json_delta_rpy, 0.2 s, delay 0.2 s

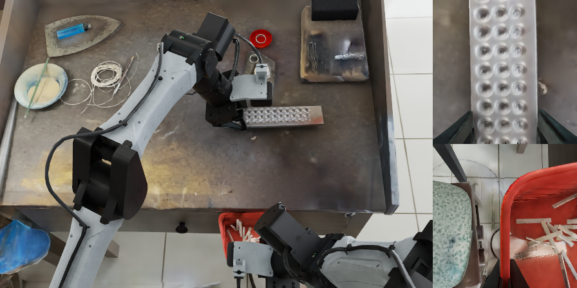R 182 -18 -41, 10 48 -87, 99 1 12, 5. L 473 19 33, -2 -43 -90, -100 -1 2, 48. Camera -1 -23 859, 44 10 -89, 4 -100 -9

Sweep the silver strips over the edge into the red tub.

{"right": {"position": {"x": 0.4, "y": 0.1, "z": 0.0}, "grip": 0.00}, "left": {"position": {"x": 0.1, "y": -0.3, "z": 0.1}, "grip": 0.04}}
